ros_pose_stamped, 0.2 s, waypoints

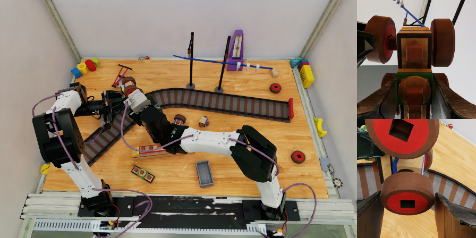R 332 174 197, 85 50 -15, 52 -81 26, 51. L 361 236 200, 27 -93 -26, 91 33 -24, 31. Camera -178 10 953, 51 3 -86, 2 -100 -2
right_pose: {position: {x: 0.3324, y: 0.1735, z: 0.1971}, orientation: {x: -0.699, y: -0.295, z: -0.646, w: 0.084}}
right_gripper: {position: 0.0508}
left_pose: {position: {x: 0.3614, y: 0.2358, z: 0.2004}, orientation: {x: 0.393, y: 0.691, z: -0.424, w: 0.434}}
left_gripper: {position: 0.0312}

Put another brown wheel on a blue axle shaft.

right_pose: {position: {x: 0.3322, y: 0.1812, z: 0.2004}, orientation: {x: -0.711, y: -0.280, z: -0.642, w: 0.067}}
right_gripper: {position: 0.0386}
left_pose: {position: {x: 0.3603, y: 0.2341, z: 0.2013}, orientation: {x: 0.395, y: 0.689, z: -0.429, w: 0.430}}
left_gripper: {position: 0.0185}
